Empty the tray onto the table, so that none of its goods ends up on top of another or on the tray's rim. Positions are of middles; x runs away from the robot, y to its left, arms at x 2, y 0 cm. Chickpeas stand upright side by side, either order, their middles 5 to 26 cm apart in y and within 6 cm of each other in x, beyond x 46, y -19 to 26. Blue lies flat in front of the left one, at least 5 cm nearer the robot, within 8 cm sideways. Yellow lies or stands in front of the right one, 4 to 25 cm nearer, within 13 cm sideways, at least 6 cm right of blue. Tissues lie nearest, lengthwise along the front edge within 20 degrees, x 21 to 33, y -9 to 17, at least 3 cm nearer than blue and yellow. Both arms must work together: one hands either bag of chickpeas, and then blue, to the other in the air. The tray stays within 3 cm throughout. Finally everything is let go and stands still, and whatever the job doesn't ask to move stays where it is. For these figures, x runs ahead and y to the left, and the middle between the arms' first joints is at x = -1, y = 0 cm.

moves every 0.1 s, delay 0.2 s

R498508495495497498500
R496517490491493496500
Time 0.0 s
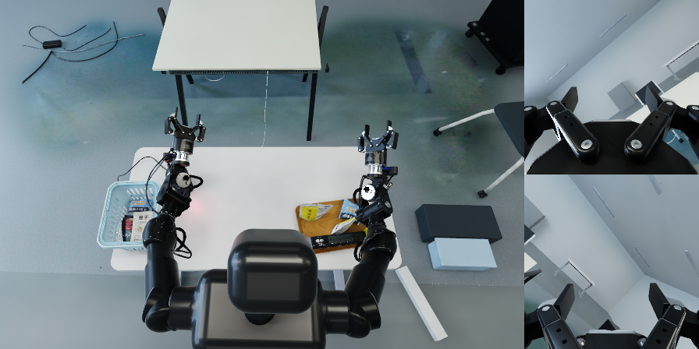C561 R613731439510464593561428465087e597738319 L437728450509463593421440484088e426740329

R497527481486490493500
R495534476481488491500
R491534472480487491500
R490533471480487491500
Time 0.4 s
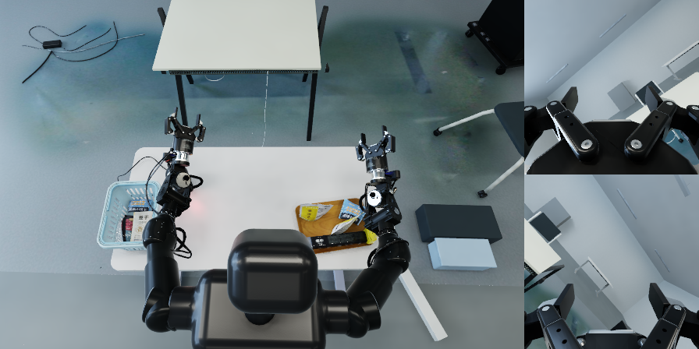C561 R608741434494483598558419490087e607736311 L437728450509463593421440484088e426740329

R485532470479487491492
R483530469479488491492
R478528467480488491489
R476527467480488492493
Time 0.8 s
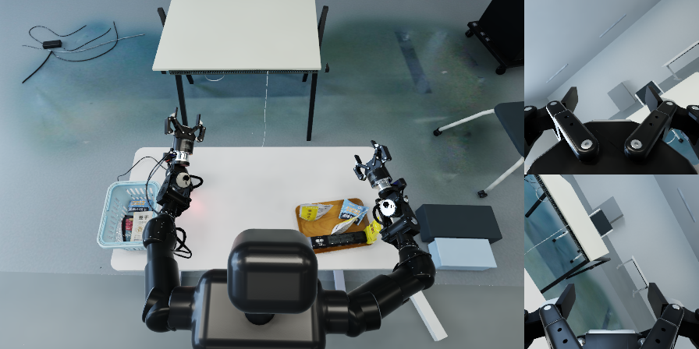C561 R600756422474516595546415526081e617729300 L437728450509463593421440484088e426740329

R474527466479488492491
R472525466480488492494
R471525466480488493491
R471526465479489493494
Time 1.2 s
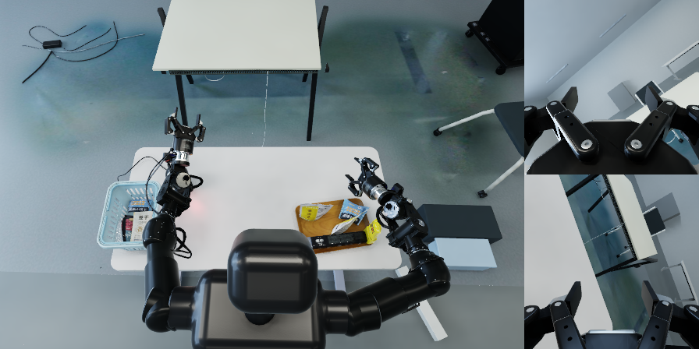C561 R588769407462548579529425559071e621722297 L437728450509463593421440484088e426740329

R472528464479489494494
R471529463479488495500
R474529466481490496500
R476527470483491497500e492485519
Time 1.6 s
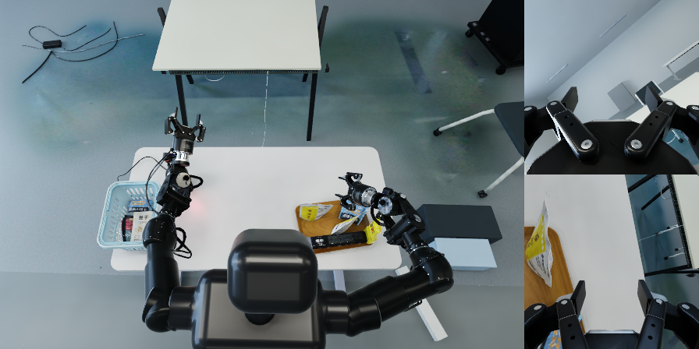C561 R578783391457574552512447584064e620718299 L437728450509463593421440484088e426740329

R483520477487493498500e492480519
R490508489493495497500
R494501497498498499500
R496499501
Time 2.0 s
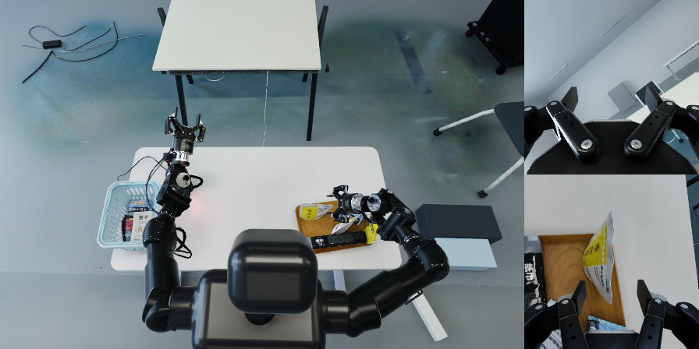C561 R571793380456584532502465594063e618714305 L437728450509463593421440484088e426740329

R498498501
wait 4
R495509503
R491518505
R489528505
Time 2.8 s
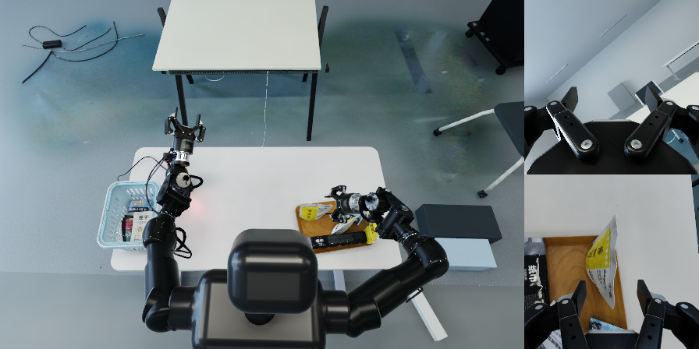C561 R569793381455583532502465594063e616714307 L437728450509463593421440484088e426740329

R489533505e486510518
R490528503e487506517
R492517505
R495507497500499500477
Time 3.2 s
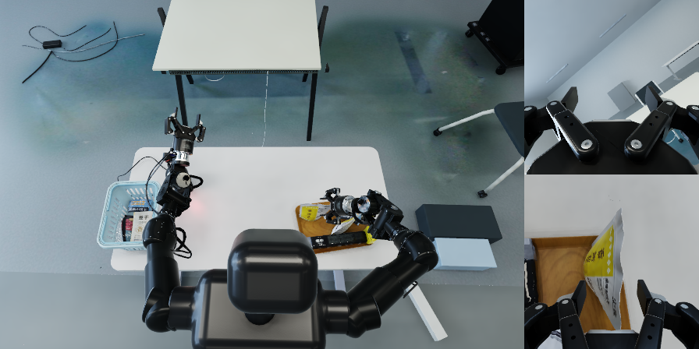C561 R566805382456584531501466594063e613717311 L437728450509463593421440484088e426740329

R499504486499499500477
R502502483500500500467
R503501485500501499479e506489494
R502501490499500499466e502491499
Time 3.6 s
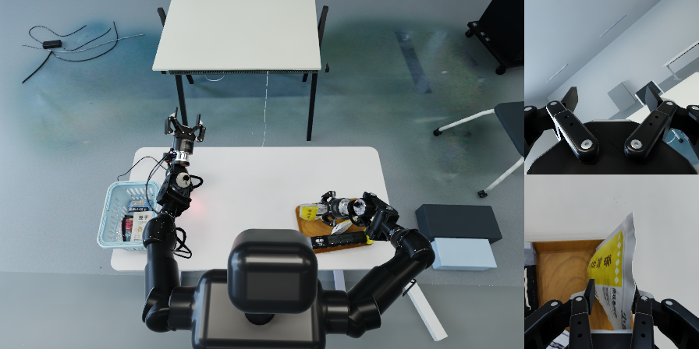C561 R564806380455583532501465594034e612718312 L437728450509463593421440484088e426740329

R501498499500500500476
R501499501501500500485
R501500500500500500489
R500500500500500500489
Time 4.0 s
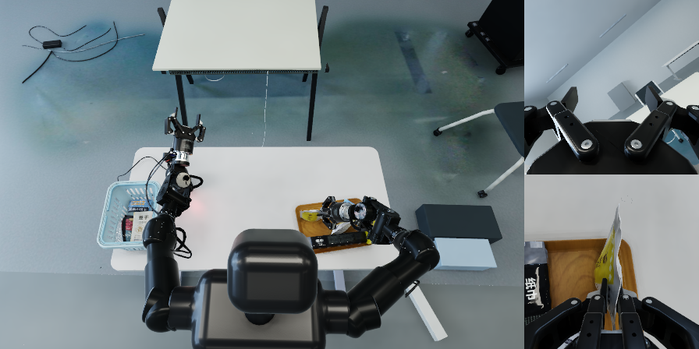C561 R564807378456584531501465594011e613716311 L437728450509463593421440484088e426740329

R500500500500500500490
R500493500
R500485500
R500470502
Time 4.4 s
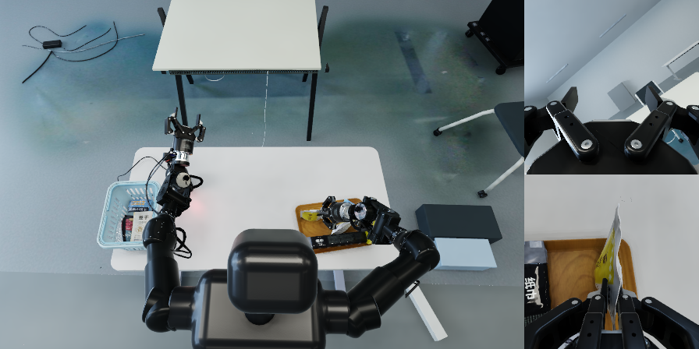C561 R564806377456584531501466594011e614714311 L437728450509463593421440484088e426740329

R501460502
R501472503
R501490502e500490500
R500499500e498494502
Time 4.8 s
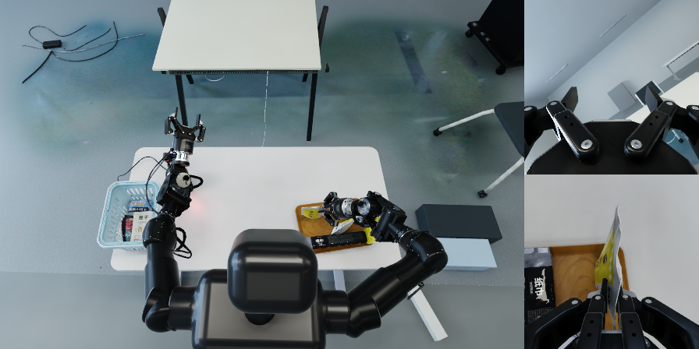C561 R564794378456584531501465594011e615710309 L437728450509463593421440484088e426740329

R499497501
R499498501
hold
hold
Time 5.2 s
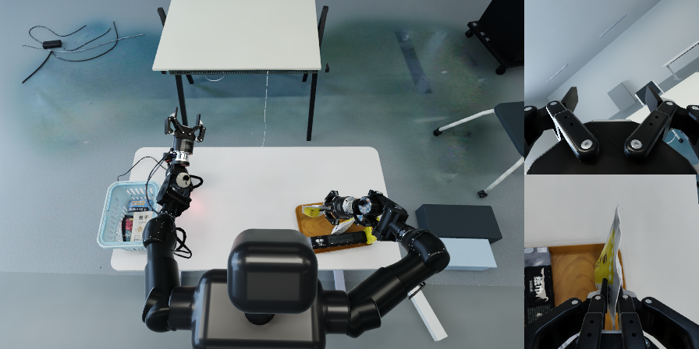C561 R564794377456584531501465594011e615708309 L437728450509463593421440484088e426740329

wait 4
R488501508498503501490
R476502516496506502490
R457504526495509503490
R447507532493513503490
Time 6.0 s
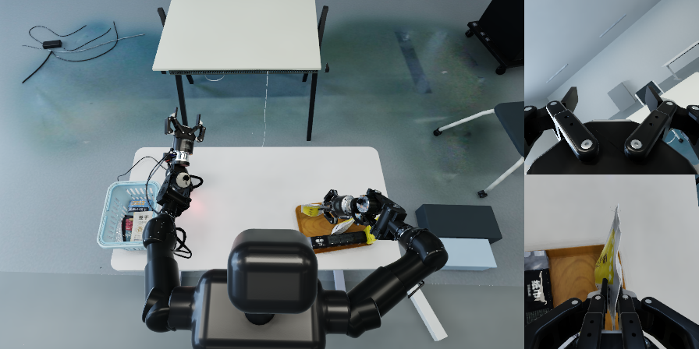C561 R561795380456584531506469595011e611709313 L437728450509463593421440484088e426740329

R441510533493514503490e454513540
R441512532493515503490e448514537
R441509531493519502490
R439506530493522501490
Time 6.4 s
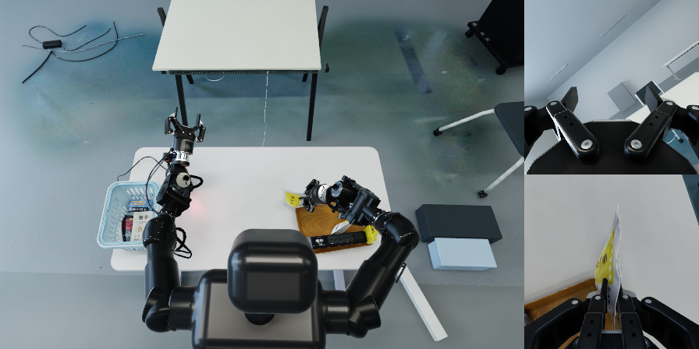C561 R541799395460586532530479593011e597715326 L437728450509463593421440484088e426740329

R457512517495514501490
R475518505498505501490
R495519501
R498513499
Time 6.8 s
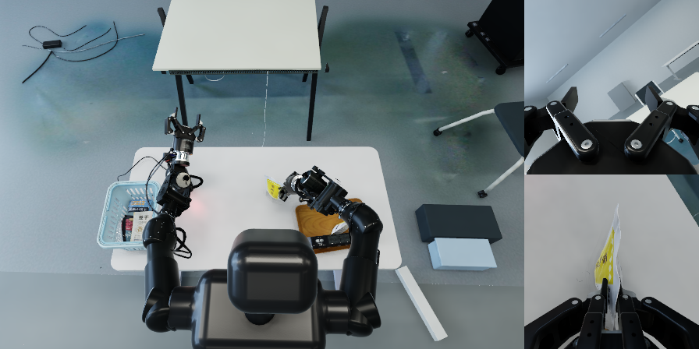C561 R525803404466587535551485585011e580721334 L437728450509463593421440484088e426740329

R499507499499500500536e495498502
R499504499500500500536e496495502
R499500501501500499528
R499500499500500500509
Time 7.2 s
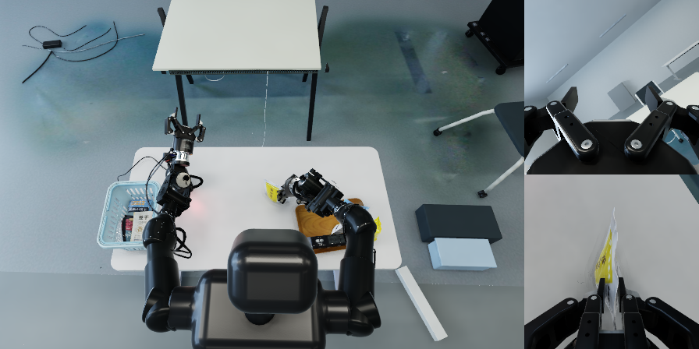C561 R525806404467588535552486585037e577722334 L437728450509463593421440484088e426740329

hold
hold
hold
hold
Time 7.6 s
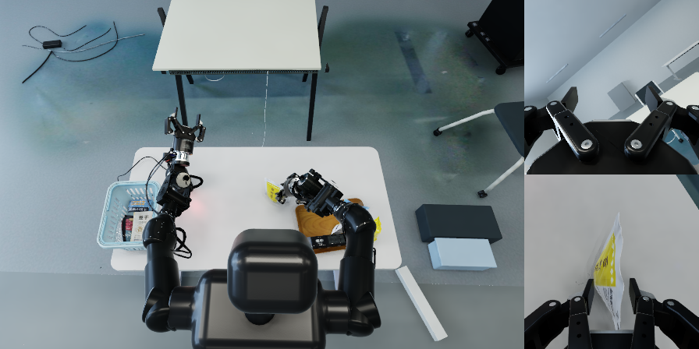C561 R524806404467588535551486585045e579720334 L437728450509463593421440484088e426740329

R506486494
R511473489501499502500
R524454495503501504500
R536445499502505505500
R547445509503509506500
R552450514503511506500e533469478
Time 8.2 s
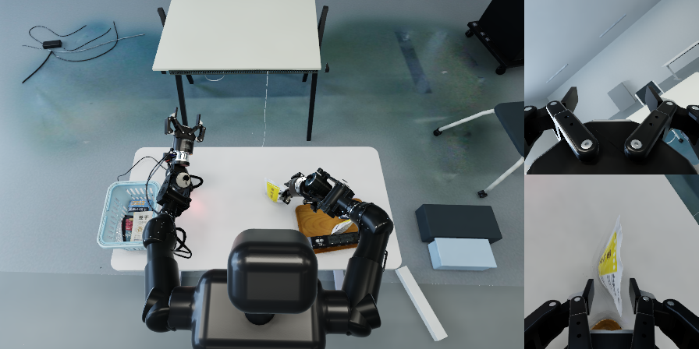C561 R532791399463585536553488584045e590712330 L437728450509463593421440484088e426740329

R558457508504514507505e536472472
R560458502505515507505
R565469489505517507509
R566475481506518508507
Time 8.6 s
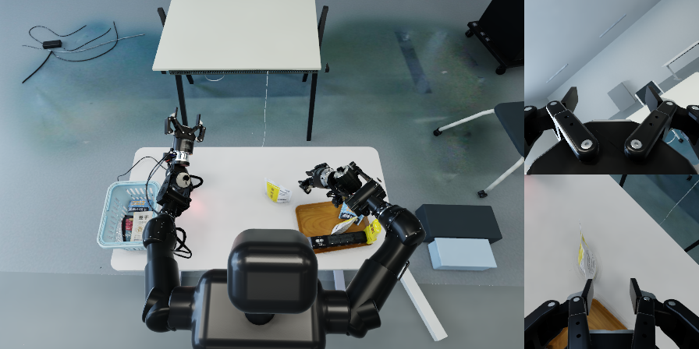C561 R553773402461580547568491573049e606703318 L437728450509463593421440484088e426740329

R565487470505518508511
R565493465505519507507
R562501459505518506510
R561504456506518506507
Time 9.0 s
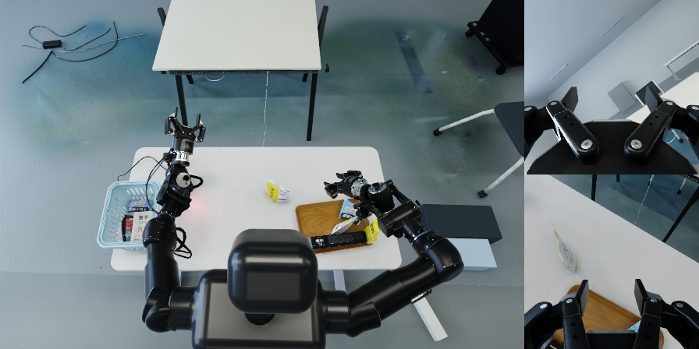C561 R577765391466570563585494553061e619699296 L437728450509463593421440484088e426740329

R558511452505518505508
R556515451505518505505
R550522449505518504500
R546528447504517503500
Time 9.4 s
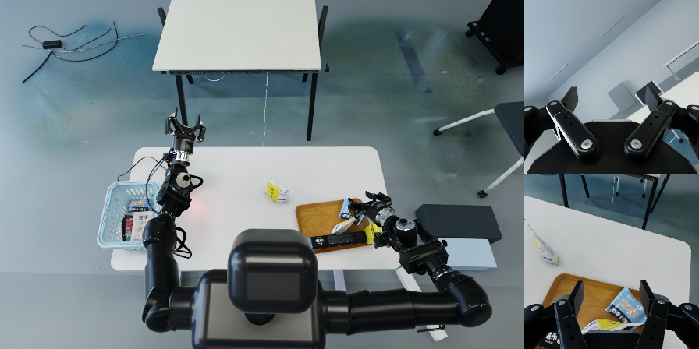C561 R598768374477560576595498531070e624696274 L437728450509463593421440484088e426740329

R535529451503514502500
R531527456503513501500
R520521467502509502500
R514517476500506501500
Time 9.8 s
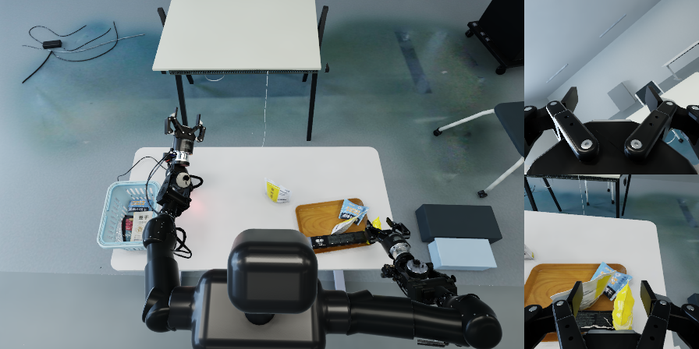C561 R614778355493553585600499509070e623692266 L437728450509463593421440484088e426740329

R507509489
R501505496
hold
hold
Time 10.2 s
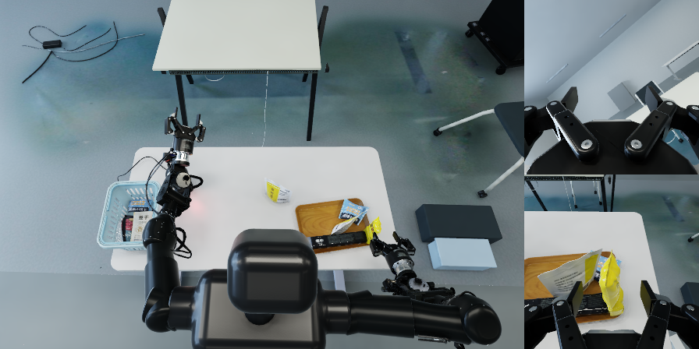C561 R617782349497553585600501503070e623693267 L437728450509463593421440484088e426740329

hold
R500507505
R499514510
R498523515
R497530519
